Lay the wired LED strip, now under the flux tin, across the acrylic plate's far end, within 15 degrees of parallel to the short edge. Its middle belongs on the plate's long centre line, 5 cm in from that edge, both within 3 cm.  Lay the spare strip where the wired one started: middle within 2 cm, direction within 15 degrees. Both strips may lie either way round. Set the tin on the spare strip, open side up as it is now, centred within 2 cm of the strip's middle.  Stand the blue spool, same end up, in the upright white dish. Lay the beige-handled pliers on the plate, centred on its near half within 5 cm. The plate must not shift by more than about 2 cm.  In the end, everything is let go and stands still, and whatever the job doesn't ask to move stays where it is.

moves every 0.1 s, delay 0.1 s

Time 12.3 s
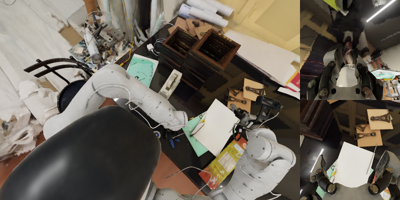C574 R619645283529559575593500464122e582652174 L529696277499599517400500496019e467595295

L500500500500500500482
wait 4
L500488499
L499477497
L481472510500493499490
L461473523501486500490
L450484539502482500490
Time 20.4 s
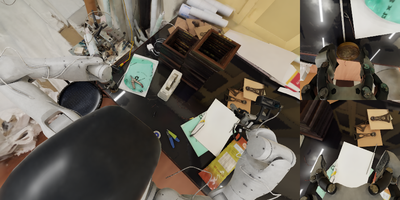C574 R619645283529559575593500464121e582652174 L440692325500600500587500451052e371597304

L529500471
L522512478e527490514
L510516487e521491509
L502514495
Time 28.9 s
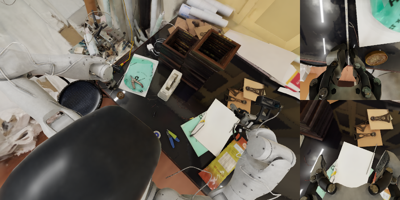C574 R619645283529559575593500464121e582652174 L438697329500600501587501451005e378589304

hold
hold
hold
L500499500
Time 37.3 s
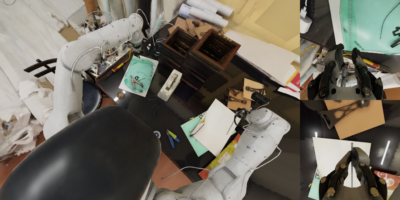C574 R635679283524590535582501442003e583646197 L483678383503599510471510405017e430598320

R430502496499486500498e504500466
R430502496499486499498e503495470
R432501496499486498498
R431501497500486499498
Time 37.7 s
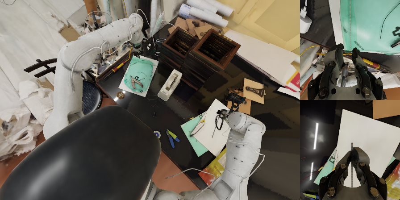C574 R607680282517590539591500459003e584647185 L483678383503599510471510405017e430598320

R430503496500486500498
R429502496500486500498e502491492
R429501497500486500498e503488498
R432500497500486498498
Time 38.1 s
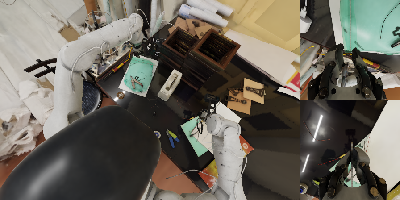C574 R578680281509590542597501477003e584647182 L483678383503599510471510405017e430598320

R431500498500486499498
R428500498500486500498
R428500498500486500498e501489523
R428500498500485499498e500485528
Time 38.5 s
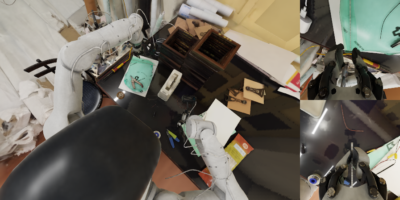C574 R550680281501590543600501495003e584646188 L483678383503599510471510405017e430598320

R431499500501485498498
R429499503501485500498
R430501511500484500498
R431502518500484500498e482485557
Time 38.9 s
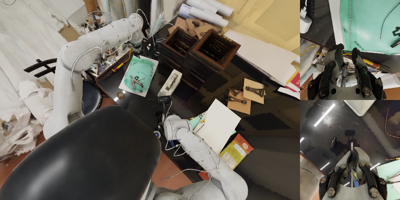C574 R522680282493590543599500516003e582643203 L483678383503599510471510405017e430598320

R435503527501484500498e477481557
R441502533501484499498
R442507536500484499498
R442512536500484500498
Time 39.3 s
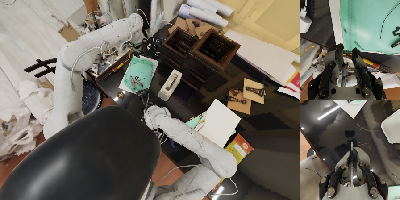C574 R496681293483589542593500538003e572639224 L483678383503599510471510405017e430598320

R457523527500489500498e472498531
R472533517500494501498e482502518
R490530507500497499498
R497523501
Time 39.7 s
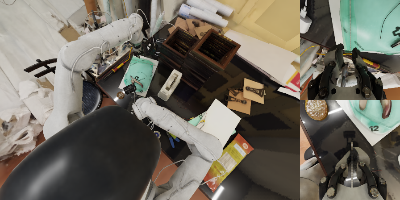C574 R481690303477589540586500551003e562639236 L483678383503599510471510405017e430598320

R499514500
R499510499
R499504499
R499502499
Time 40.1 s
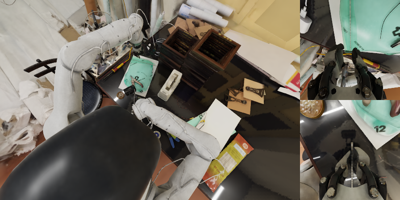C574 R481695303477589539586499551003e561641236 L483678383503599510471510405017e430598320

hold
hold
R500500500500500500514
R500500500500500500514
R500489500500500500511
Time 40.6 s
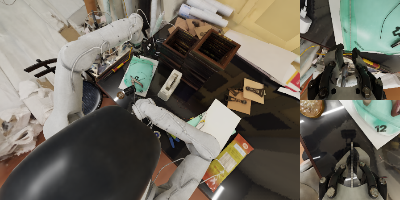C574 R481696303477589539586500551008e561641236 L483678383503599510471510405017e430598320

R500478500
R511461494501502501500
R523453487501504501500
R542461479502508500500e533472467 L501501486500503500500e486496501
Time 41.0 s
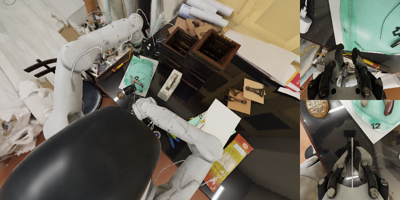C574 R483686300477589539587501550014e564637234 L483678383503599510471510405017e429597320

R553474472503510500500e539478453 L502501472500506500500e479491499
R561485468503511500500 L507502449498511499500
R560489467503511501500 L508502437497514500500
R560491467502512501500 L507503429497516501500
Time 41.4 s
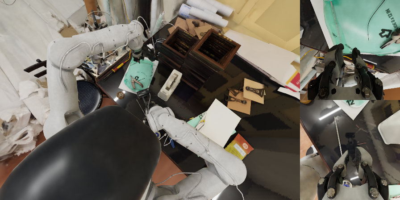C574 R504677289482588544593500538014e577631216 L483679370504600509462510408017e422593319

R560491468502512500500e521495429 L507503429498516501500
R562491472503512500500e514495427 L506503428498516501500
R565490477503512500500 L506503429498516501500
R567491482503513501500 L505503429498516501500
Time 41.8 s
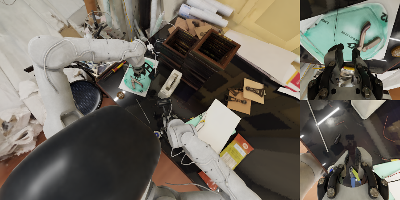C574 R528673277489586549597500523014e585630188 L486681342504600506444507418017e416587315

R568490486504513501500 L505503429498516501500
R569491488504513500500 L505503429498517502500
R569491489504514500500 L505504429498517502500
R567491489504514500500 L505504430498516502500
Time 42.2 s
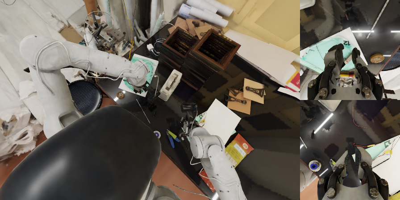C574 R554670272497584554600500506014e583631166 L488682315503600502427504432017e417583312

R566492489504513500500 L504504431498515502500
R552494491503510500500 L503503446499513501500
R538495493502508500500 L502502459500510501500
R519497497501504500500 L501501479500505501500
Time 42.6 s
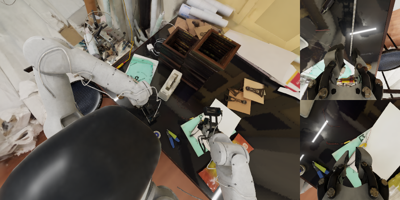C574 R577668268505581558600500491014e580632156 L490684291501600500416501446017e425579309

R508498499 L499500492
R502499500
R501499500
hold
L499512499
L499524499500502500500
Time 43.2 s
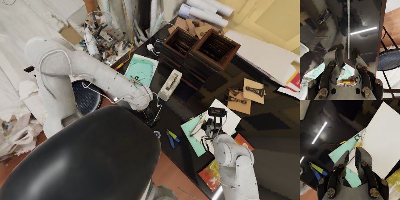C574 R580667268507581558599500489014e580632155 L491684288501600500414501449017e427579308

L497528498
L497524498
L498517499
L498511499
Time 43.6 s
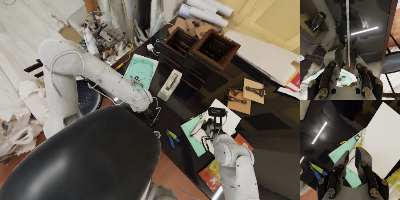C574 R580667268507581558599500489014e580632155 L490693287501600500413501450017e431583311

L499507499
L500505500
L500505500
L500505500
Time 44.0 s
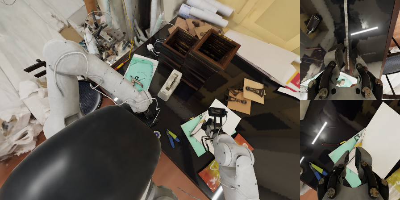C574 R580667268507581558599500489014e580632155 L490696287501600500413501450017e432584311

L500503500
hold
hold
hold
L500501500500500500483
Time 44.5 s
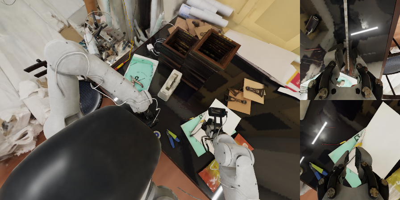C574 R580667268507581558599500489014e580632155 L490697287501600500413501450017e433585311

L500501500500500500483
L500501500500500501492
hold
hold
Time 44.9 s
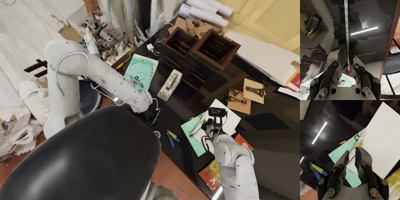C574 R580667268507581558599500489014e580632154 L490697287500600500413500450003e433585311

hold
L499500500
L499498500
hold
hold
